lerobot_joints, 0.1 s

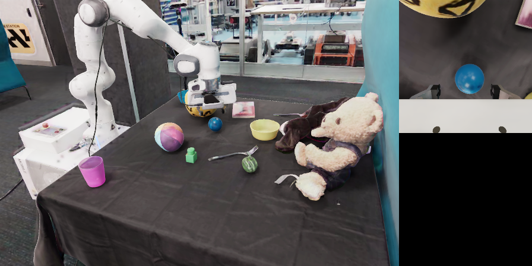R joints 8 8 0 -124 -1 134 114, 556 84 90, 0 0 -100, 86 51 0, 80. Camera 1008 -893 571, -42 78 -47, 90 43 -7
{"j1.pos": 8.1, "j2.pos": 8.4, "j3.pos": 0.2, "j4.pos": -123.9, "j5.pos": -1.2, "j6.pos": 134.4, "j7.pos": 114.3, "grip.pos": 100}

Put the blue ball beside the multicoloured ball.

{"j1.pos": 8.0, "j2.pos": 10.0, "j3.pos": 0.1, "j4.pos": -121.6, "j5.pos": -1.2, "j6.pos": 133.4, "j7.pos": 114.2, "grip.pos": 100}
